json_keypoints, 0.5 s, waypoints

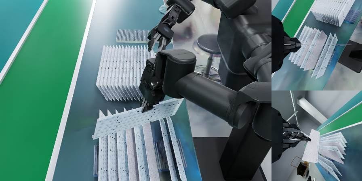R 344 7 388, 37 88 -30, -81 15 -56, 29. L 390 250 300, 23 -7 -97, -45 88 -17, 3. Camera 431 902 983, -1 -74 -67, -100 1 0
{"right": {"points": [299.5, -99.1, 423.3, 363.9, 2.8, 401.5, 324.1, 10.3, 374.0]}, "left": {"points": [363.3, 258.7, 416.3, 385.3, 259.7, 297.8, 395.4, 239.7, 301.7]}}

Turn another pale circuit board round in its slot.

{"right": {"points": [299.4, -99.0, 423.5, 364.3, 2.7, 401.9, 323.6, 10.4, 373.8]}, "left": {"points": [356.8, 265.2, 413.5, 367.5, 261.3, 293.6, 386.2, 255.1, 297.1]}}
